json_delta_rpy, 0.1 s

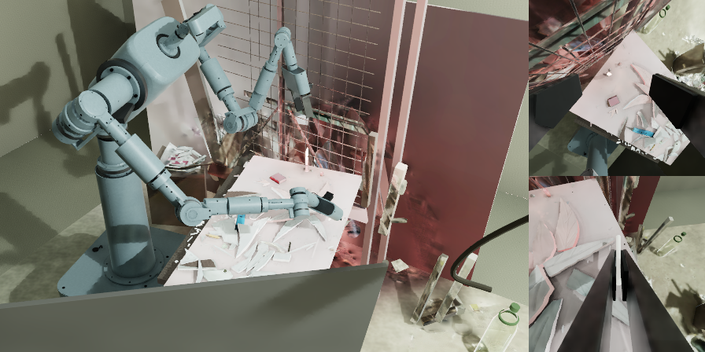R 615 83 57, 24 67 -70, 94 -33 0, 5. L 410 395 275, 29 0 -96, 62 -76 19, 88. Camera 922 -1475 1290, -28 78 -56, 94 34 0

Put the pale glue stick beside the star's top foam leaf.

{"right": {"position": {"x": -0.1, "y": 0.4, "z": -2.6}, "rotation": {"roll": -0.1, "pitch": 0.0, "yaw": -0.2}, "grip": 0.01}}
